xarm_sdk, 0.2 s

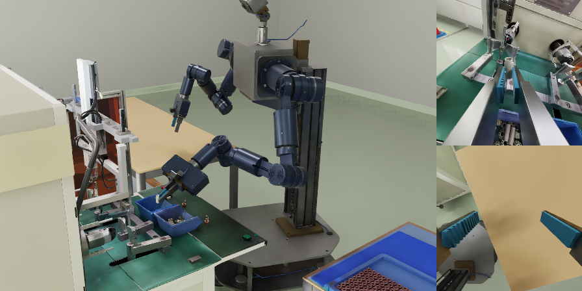R 380 -422 121, 31 2 -95, 0 -100 -2, 92. L 591 467 163, 80 39 -45, 53 -81 24, 9. Base. Camera 795 2010 917, -24 -91 -34, -97 26 0
right.set_servo_cartesian([379.8, -422.2, 120.8, -178.7, -17.9, -0.6])
right.set_gripper_position(846)
left.set_servo_cartesian([591.2, 467.3, 162.9, 152.5, -59.2, 57.1])
left.set_gripper_position(87)
base.move(0.0, 0.0, 0.0)

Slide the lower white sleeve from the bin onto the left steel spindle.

right.set_servo_cartesian([379.9, -422.1, 120.8, -178.7, -17.8, -0.7])
left.set_servo_cartesian([606.2, 482.8, 172.4, 148.1, -68.0, 58.1])
left.set_gripper_position(43)
